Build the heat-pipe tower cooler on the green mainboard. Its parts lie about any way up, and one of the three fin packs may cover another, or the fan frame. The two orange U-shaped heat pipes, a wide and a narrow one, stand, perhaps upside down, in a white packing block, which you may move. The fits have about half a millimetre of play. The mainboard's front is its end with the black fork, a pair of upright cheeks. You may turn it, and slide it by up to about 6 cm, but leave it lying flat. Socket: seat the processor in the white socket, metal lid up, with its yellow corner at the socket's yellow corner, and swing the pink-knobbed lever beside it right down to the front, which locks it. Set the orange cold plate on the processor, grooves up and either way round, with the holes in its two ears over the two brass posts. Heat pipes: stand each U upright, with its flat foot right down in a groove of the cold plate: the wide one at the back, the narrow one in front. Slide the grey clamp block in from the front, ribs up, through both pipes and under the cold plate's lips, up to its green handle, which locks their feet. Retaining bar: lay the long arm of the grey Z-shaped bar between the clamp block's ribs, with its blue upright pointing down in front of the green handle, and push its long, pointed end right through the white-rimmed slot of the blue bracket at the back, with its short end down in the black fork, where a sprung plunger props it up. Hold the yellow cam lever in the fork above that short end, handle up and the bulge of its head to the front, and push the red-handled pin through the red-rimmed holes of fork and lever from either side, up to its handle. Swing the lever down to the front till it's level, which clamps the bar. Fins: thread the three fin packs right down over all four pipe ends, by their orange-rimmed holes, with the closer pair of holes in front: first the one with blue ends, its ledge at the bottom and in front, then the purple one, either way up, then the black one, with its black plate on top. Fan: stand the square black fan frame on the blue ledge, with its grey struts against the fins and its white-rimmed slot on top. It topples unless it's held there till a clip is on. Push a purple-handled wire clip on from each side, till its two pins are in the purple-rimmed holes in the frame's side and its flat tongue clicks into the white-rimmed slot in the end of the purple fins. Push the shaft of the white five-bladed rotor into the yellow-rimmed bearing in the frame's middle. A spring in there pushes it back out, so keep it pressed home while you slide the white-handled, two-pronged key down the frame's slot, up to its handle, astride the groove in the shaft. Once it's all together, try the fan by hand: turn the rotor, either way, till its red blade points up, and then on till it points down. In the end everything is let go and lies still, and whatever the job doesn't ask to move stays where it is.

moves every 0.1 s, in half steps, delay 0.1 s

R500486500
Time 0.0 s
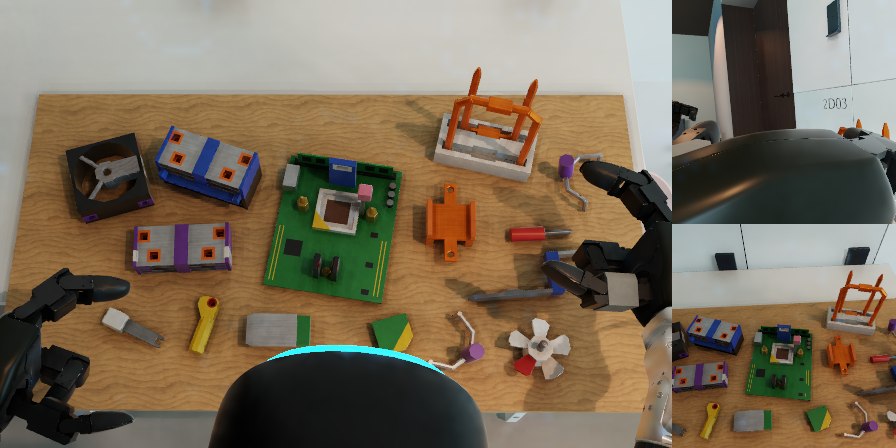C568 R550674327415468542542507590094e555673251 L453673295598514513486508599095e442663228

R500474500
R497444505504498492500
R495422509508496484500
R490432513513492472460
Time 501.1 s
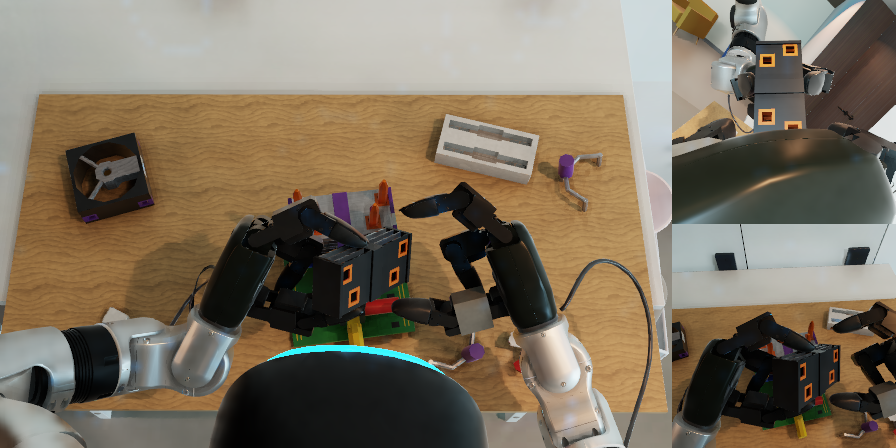C568 R511667314400491498504435576072e553674250 L501662309599493491503437577043e434653283

R480498501
R484498502
R484498502
R483498501
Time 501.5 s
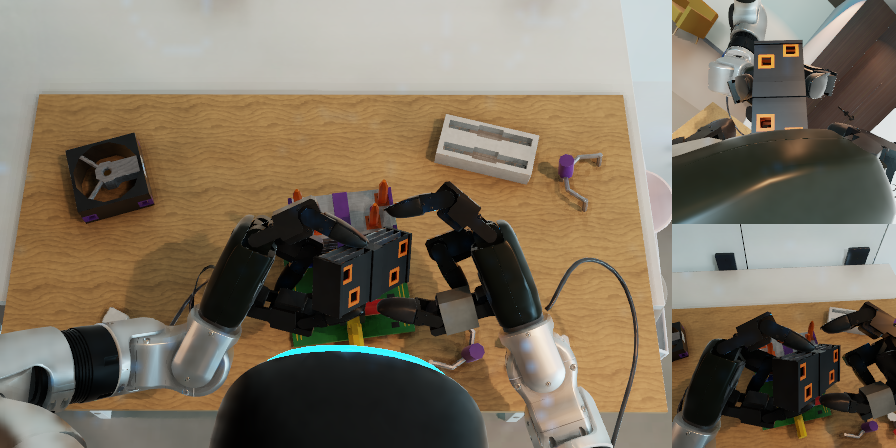C568 R508667314400491498504435576072e552674251 L501662309599493491503437577043e434653283

R484498500
R490498500500498500460
R494500502500498500460
R496500501500498500460
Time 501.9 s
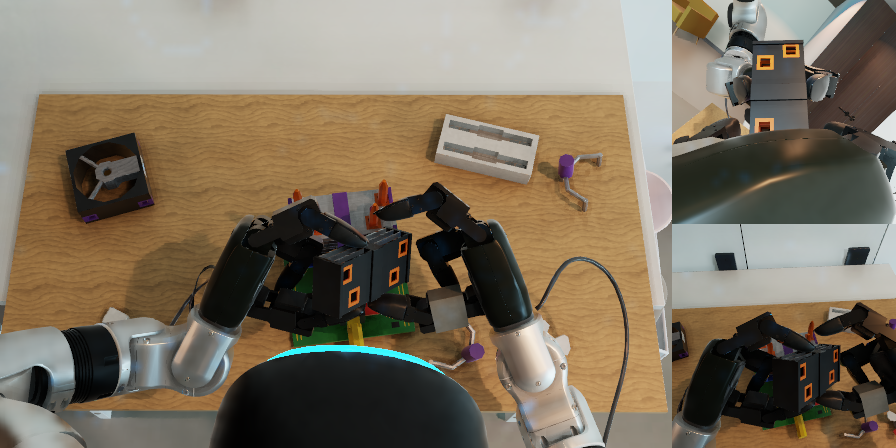C568 R507666314400491498504435576051e551674251 L501662309599493491503437577043e434653283

R497502502500500500460
R500498503501500502461
R500498503501500502462
R500498503500500500462
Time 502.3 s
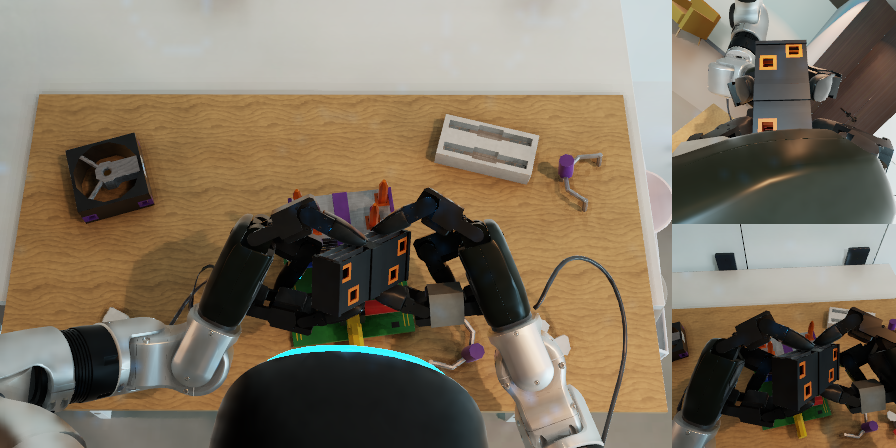C568 R506667314400491497503435576043e551674251 L501662309599493491502436577043e434653283

hold
hold
hold
hold
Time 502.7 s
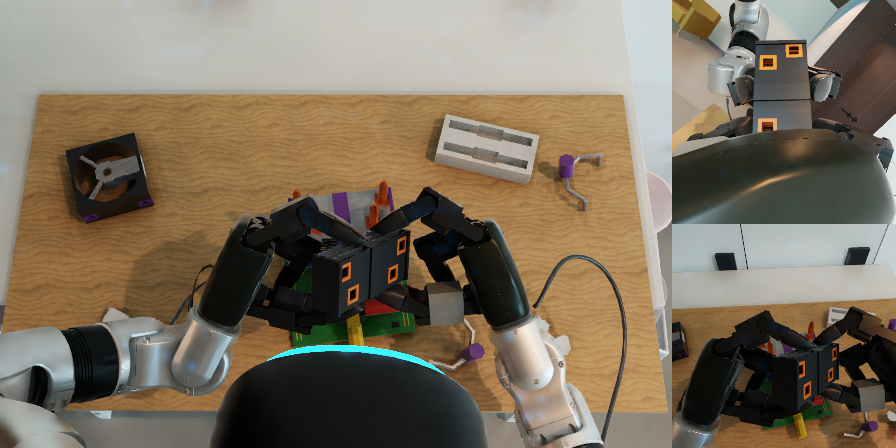C568 R506667314400492497503435576043e551674251 L501662309599493492502437577043e434653283

L502502499498500501527
L502502499498500501527
L502500499500500500522
L500502500501498502514
L500500503501498502510
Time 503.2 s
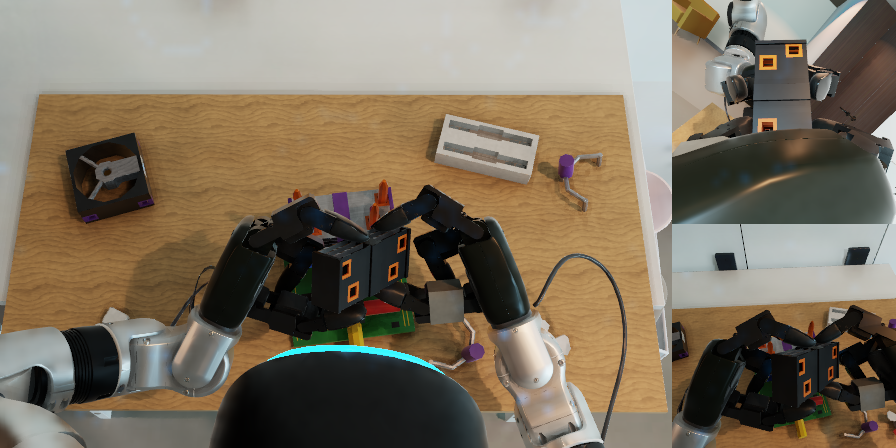C568 R506667314400492497504435576043e551674251 L501662309599493491503437578056e434653283

L498500501500498500507
L498500501500500500506
L498500501500500500505
L498500501500500500505
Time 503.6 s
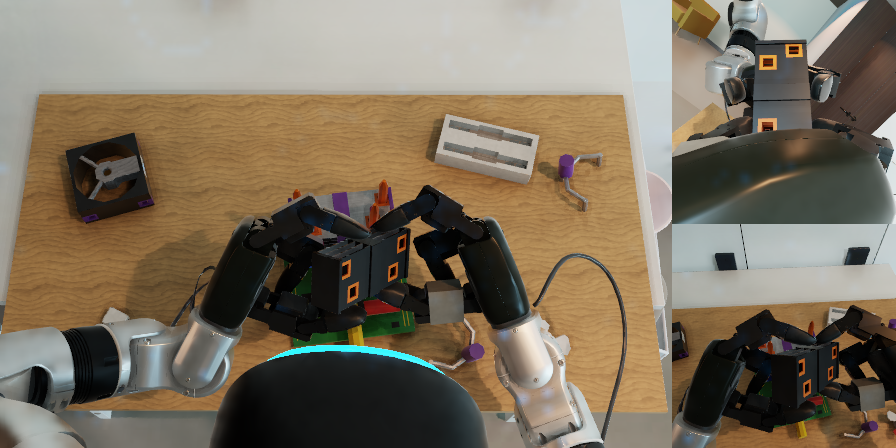C568 R506667314400492497503435576043e551674251 L501662309599493491503437577059e434652283

L491500502
L484500502
L473502504
L468504502
L468504502
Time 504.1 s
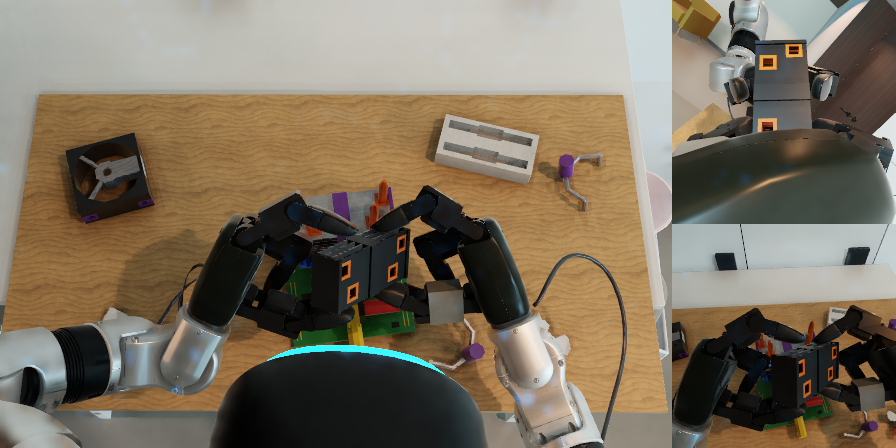C568 R506667314400492497503435576043e551674251 L497662309599493491503437577059e433651282

L480502501
L484502500
L486502501
L483504501
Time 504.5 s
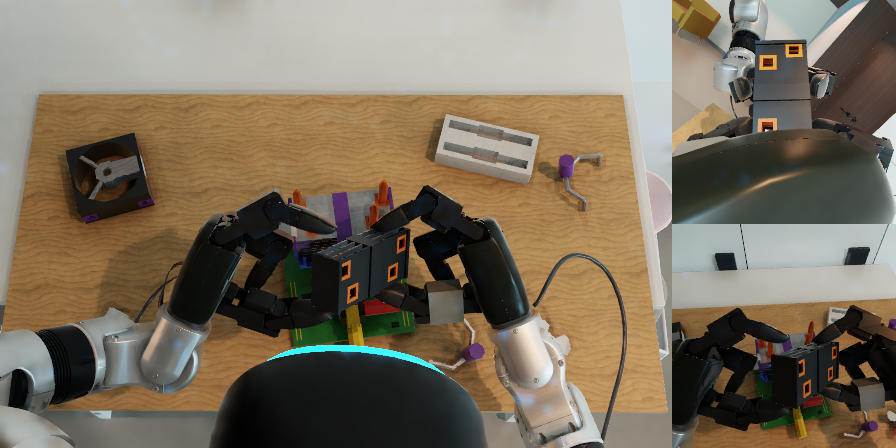C568 R506667314400492497503435576043e551674251 L494662310599493491503436577059e431650281

L483504501
L483504501
L486504501
L488504502
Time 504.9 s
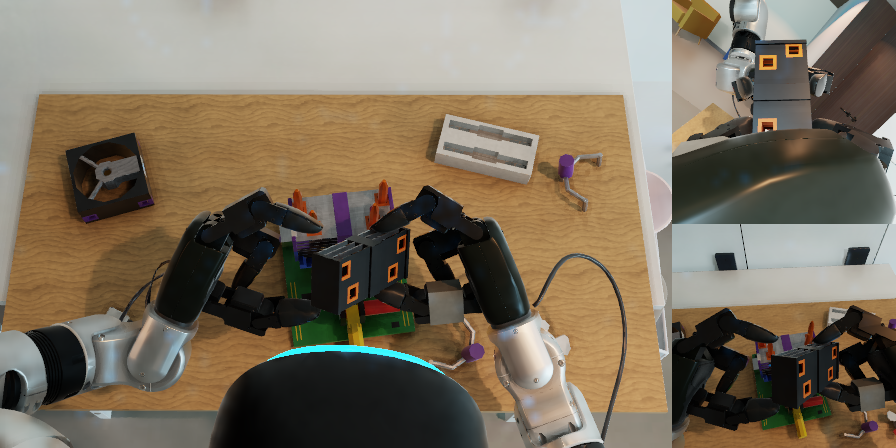C568 R506667314400492497503435576043e551674251 L491662310599493491503436577059e430650281

L493504501
L494502499
L497502500
hold
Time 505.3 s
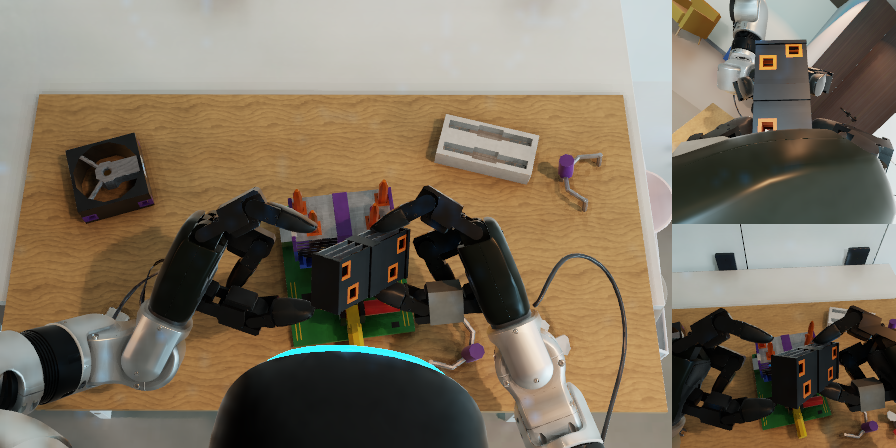C568 R506667314400492497503435576043e551674251 L490662310599493491503436577059e430650281

hold
hold
L486504501
L473504504
L462500523507496515500
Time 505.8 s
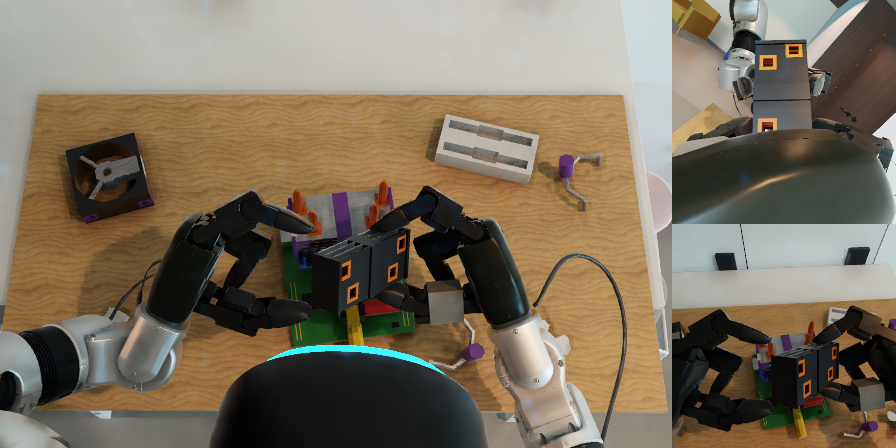C568 R506667314400492497503435576043e551674251 L488662310599493490503437577059e429648280

L462498538512492528500
L469496548517490537500
L479498550518488539500
L484498551520488541500
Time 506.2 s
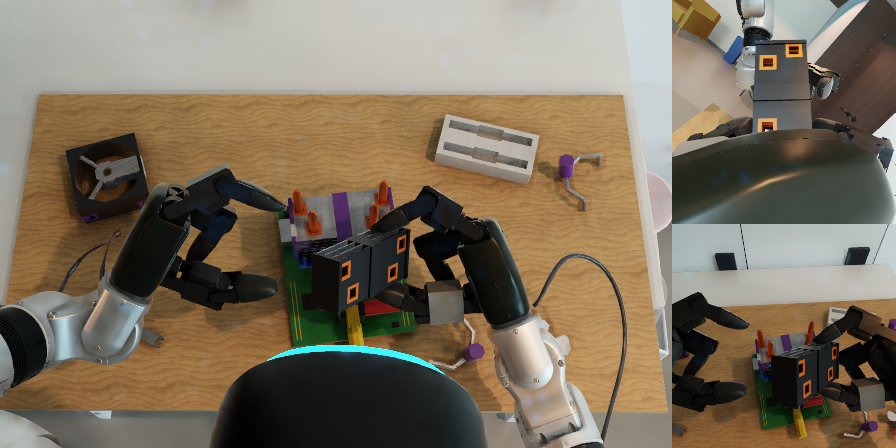C568 R506667314400492497503435576043e551674251 L483661317599513495513431571059e427643281

L484496551520488541500
L487496551518488542500
L487494551518486542500
L487494551520486541500
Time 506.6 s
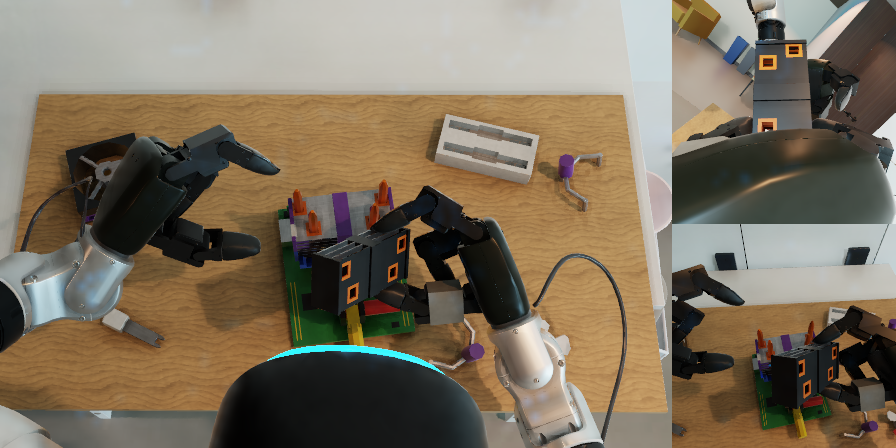C568 R506667314400492497503435576043e551674251 L481661325592538504527428564059e426637282

L487494551520488541500
L487494551520488541500
L487490554522488541500
L485490555522488541500
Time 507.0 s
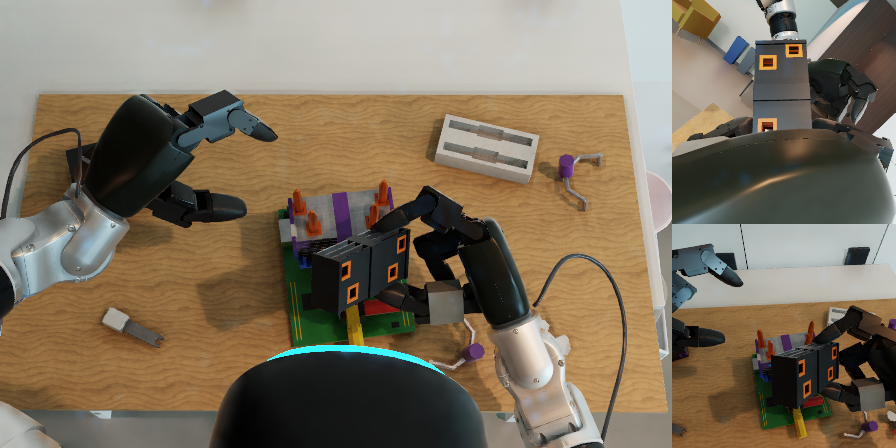C568 R506667314400492497503435576043e551674251 L479660332582556513539430560059e427633282

L485488555522488541500
L485488555522488541500
L486486552522488537500
L490486542518490526500e505500506
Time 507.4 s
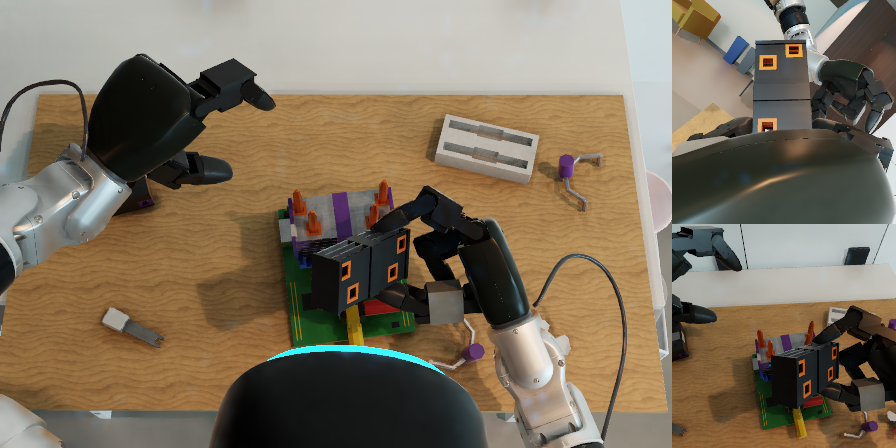C568 R506667314400492497503435576043e551674251 L477660340565572524553435554059e427630284

L492486535516492520500e504504505
L493484533515494519500
L495482532515494516500
L494482528513494513500
